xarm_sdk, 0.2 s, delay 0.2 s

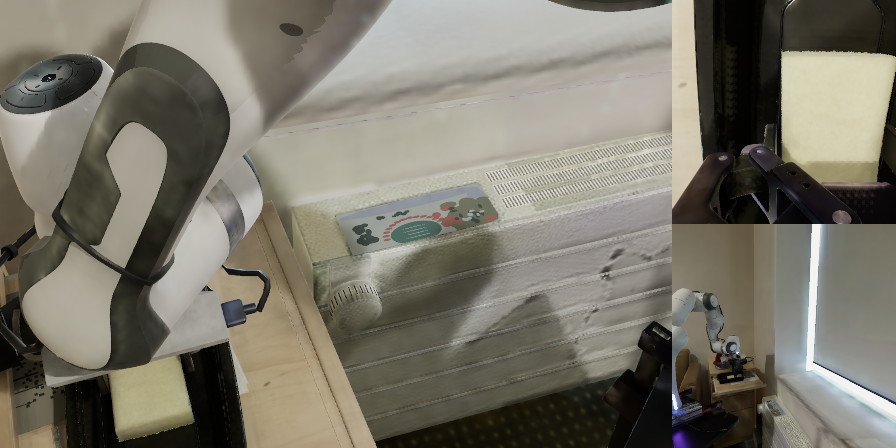R 587 117 -21, -1 -2 -100, 63 78 -2, 75. Camera 190 390 647, 38 -58 -72, -83 -55 0
arm.set_servo_cartesian([587.3, 116.7, -21.3, -178.9, 0.4, 140.8])
arm.set_gripper_position(718)

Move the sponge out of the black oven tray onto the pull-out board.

arm.set_servo_cartesian([587.4, 117.0, -22.2, -179.8, 0.0, 140.9])
arm.set_gripper_position(275)
